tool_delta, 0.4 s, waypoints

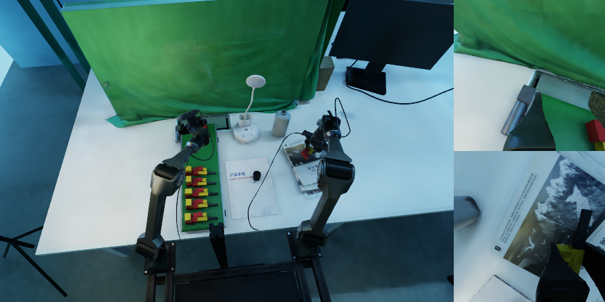R 381 949 598, -2 99 11, 72 9 -69, 32. L -209 930 747, -42 49 76, 88 1 48, 61. Camera 1040, -1 85 53, 100 2 0

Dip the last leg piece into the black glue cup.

R419369459510507521468 L500500500500500500501
